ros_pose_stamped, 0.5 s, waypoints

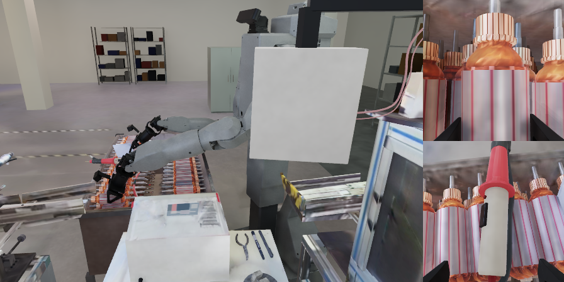R 687 -284 164, 69 -22 -69, -32 -95 -2, 67. L 819 55 82, 47 -25 -85, -18 -97 19, 48. Camera 765 1237 747, -32 -88 -34, -94 34 0
right_pose: {position: {x: 0.6869, y: -0.2840, z: 0.1642}, orientation: {x: 0.907, y: -0.150, z: 0.389, w: 0.055}}
right_gripper: {position: 0.0670}
left_pose: {position: {x: 0.8189, y: 0.0553, z: 0.0820}, orientation: {x: 0.959, y: -0.064, z: 0.251, w: 0.115}}
left_gripper: {position: 0.0476}

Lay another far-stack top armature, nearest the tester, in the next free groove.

right_pose: {position: {x: 0.6869, y: -0.2838, z: 0.1642}, orientation: {x: 0.907, y: -0.150, z: 0.389, w: 0.055}}
right_gripper: {position: 0.0681}
left_pose: {position: {x: 0.8346, y: 0.0384, z: 0.1750}, orientation: {x: 0.933, y: -0.177, z: 0.281, w: 0.137}}
left_gripper: {position: 0.0022}
